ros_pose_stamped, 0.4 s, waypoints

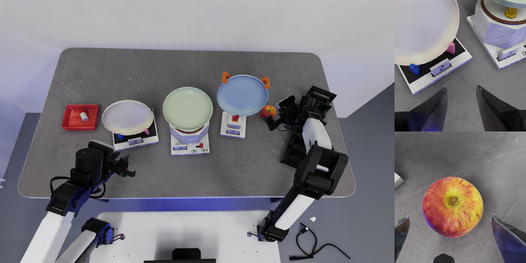R 475 -378 61, 55 32 -77, 51 -86 0, 84. L 241 213 209, 66 -25 -71, -35 -94 1, 30. Camera -1 -6 942, 41 -4 -91, -2 -100 3
right_pose: {position: {x: 0.4748, y: -0.3777, z: 0.0610}, orientation: {x: -0.908, y: -0.247, z: -0.326, w: 0.089}}
right_gripper: {position: 0.0845}
left_pose: {position: {x: 0.2406, y: 0.2127, z: 0.2085}, orientation: {x: 0.910, y: -0.163, z: 0.375, w: 0.071}}
left_gripper: {position: 0.0300}

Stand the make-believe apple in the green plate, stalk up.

right_pose: {position: {x: 0.4973, y: -0.3677, z: 0.0351}, orientation: {x: -0.909, y: -0.242, z: -0.329, w: 0.084}}
right_gripper: {position: 0.0859}
left_pose: {position: {x: 0.2405, y: 0.2127, z: 0.2084}, orientation: {x: 0.910, y: -0.163, z: 0.374, w: 0.072}}
left_gripper: {position: 0.0311}
